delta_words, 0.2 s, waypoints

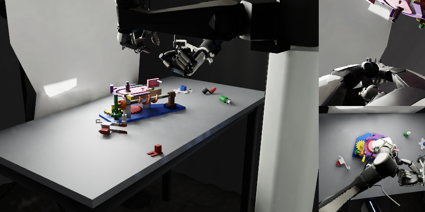R 28 275 1448, -100 -6 2, -4 40 -92, 21, tips -13 -95 79, -12 -48 84, -23 -74 14, -41 -74 7, -58 -73 -5. L -27 222 1422, 75 59 29, -66 67 34, 30, tips 12 -100 78, 13 -44 78, 18 -72 14, 35 -73 4, 53 -71 -3. Camera 492, 0 31 95, 100 0 0

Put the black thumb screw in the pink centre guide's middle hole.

R up 5 tipleft 1 close 21t500500500i500500500 L right 2 down 1 away 1 tipaway 0 open 7t500501500i500500500r500500500
